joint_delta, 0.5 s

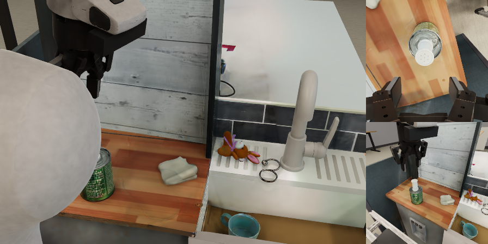R joints -2 -34 6 -171 24 140 50, 321 48 337, 9 21 -97, -94 33 -2, 55. Camera -181 -221 639, 83 16 -54, 20 -98 0

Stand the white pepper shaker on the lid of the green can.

R484514512512492491508501
